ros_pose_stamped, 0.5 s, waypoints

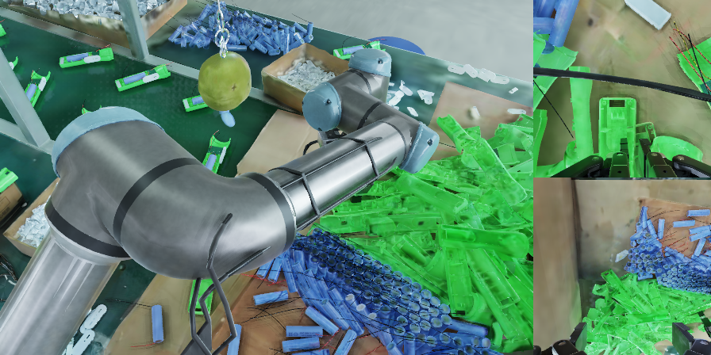R 369 -288 417, 48 -2 -88, -2 100 -3, 87. L 748 60 37, -20 -14 -97, 82 51 -25, 15. Camera 160 -10 773, 57 28 -77, 45 -89 0
right_pose: {position: {x: 0.3688, y: -0.2882, z: 0.4172}, orientation: {x: -0.011, y: 0.969, z: -0.013, w: 0.248}}
right_gripper: {position: 0.0872}
left_pose: {position: {x: 0.7480, y: 0.0603, z: 0.0366}, orientation: {x: -0.481, y: -0.868, z: 0.113, w: 0.053}}
left_gripper: {position: 0.0147}

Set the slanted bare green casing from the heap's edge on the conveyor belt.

left_pose: {position: {x: 0.7464, y: 0.0592, z: 0.0260}, orientation: {x: -0.482, y: -0.867, z: 0.112, w: 0.055}}
left_gripper: {position: 0.0145}
